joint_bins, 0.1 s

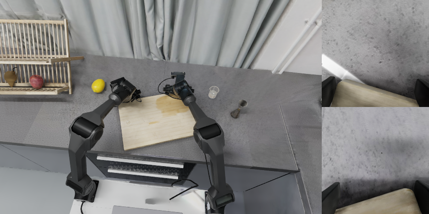R joints 25 128 -114 -15 49 30, 537 -93 19, 55 2 -84, 3 -100 0, 89. L joints -22 114 -94 19 63 -62, 441 187 19, 32 21 -92, 54 -84 -1, 91. Camera -126 -37 883, 53 3 -85, 9 -100 2

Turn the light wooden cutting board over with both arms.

128 122 137 128 131 133 224 127 126 131 125 128 132 224
